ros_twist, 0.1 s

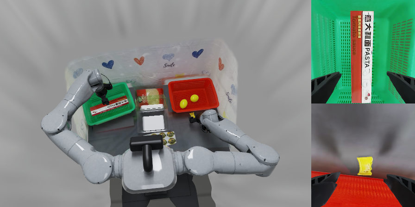R 354 -333 56, 44 9 -89, -20 98 0, 78. L 487 286 160, 2 -4 -100, -94 -33 -1, 78. Camera -109 -36 1195, 46 -1 -89, -7 -100 -2

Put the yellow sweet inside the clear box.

right_twist: {linear: {x: 0.038, y: 0.007, z: -0.094}, angular: {x: 0.00, y: 0.00, z: 0.00}}
right_gripper: {position: 0.079}
left_twist: {linear: {x: 0.000, y: 0.000, z: 0.000}, angular: {x: 0.00, y: 0.00, z: 0.00}}
left_gripper: {position: 0.079}
